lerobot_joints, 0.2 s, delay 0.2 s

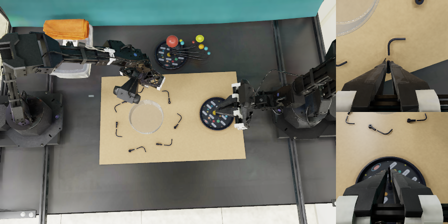R joints -2 0 79 -1 -49 1, 6 -178 53, 2 86 -51, 100 -3 -1, 1. L joints 17 22 16 0 51 134, 125 82 23, 0 0 -100, 43 90 0, 3. Camera -303 -6 1066, 29 0 -96, -3 -100 -1
{"right_j1.pos": -1.8, "right_j2.pos": 0.4, "right_j3.pos": 79.4, "right_j4.pos": -0.5, "right_j5.pos": -49.1, "right_j6.pos": 1.3, "right_grip.pos": 1, "left_j1.pos": 17.4, "left_j2.pos": 21.7, "left_j3.pos": 16.5, "left_j4.pos": 0.1, "left_j5.pos": 51.4, "left_j6.pos": 133.5, "left_grip.pos": 5}

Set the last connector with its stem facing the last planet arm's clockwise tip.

{"right_j1.pos": -1.8, "right_j2.pos": 0.4, "right_j3.pos": 79.4, "right_j4.pos": -0.5, "right_j5.pos": -49.1, "right_j6.pos": 1.3, "right_grip.pos": 0, "left_j1.pos": 17.4, "left_j2.pos": 22.1, "left_j3.pos": 17.1, "left_j4.pos": -0.3, "left_j5.pos": 50.3, "left_j6.pos": 133.1, "left_grip.pos": 0}
